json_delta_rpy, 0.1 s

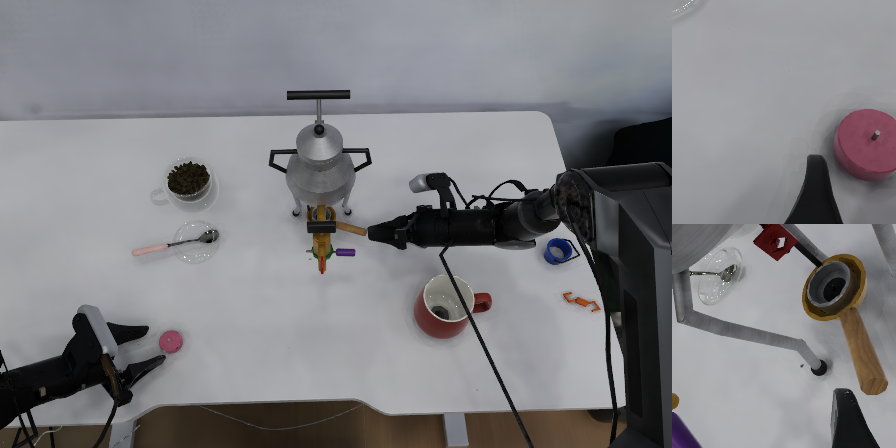R 417 -98 78, 26 83 -49, 50 -55 -67, 27. L 242 284 33, 45 -69 -57, -82 -57 4, 51. Camera -1 0 850, 49 -2 -87, -4 -100 1

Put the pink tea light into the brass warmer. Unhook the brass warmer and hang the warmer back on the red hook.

{"right": {"position": {"x": 0.4, "y": 0.2, "z": 0.2}}, "left": {"grip": 0.52}}
